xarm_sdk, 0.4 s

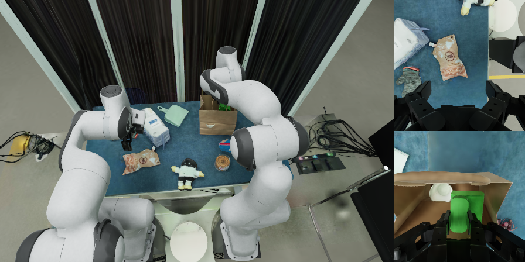R 571 -186 273, -1 -5 -100, -3 -100 5, 24. L 325 250 309, -1 2 -100, -100 1 1, 85. Camera -191 -11 1220, 52 -3 -85, -3 -100 2
right.set_servo_cartesian([571.1, -186.5, 272.5, 177.1, 0.6, -1.7])
right.set_gripper_position(240)
left.set_servo_cartesian([324.5, 249.7, 308.9, 179.2, 1.0, -90.4])
left.set_gripper_position(849)

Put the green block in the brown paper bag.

right.set_servo_cartesian([576.9, -187.5, 204.4, 174.7, -0.1, -2.5])
right.set_gripper_position(143)
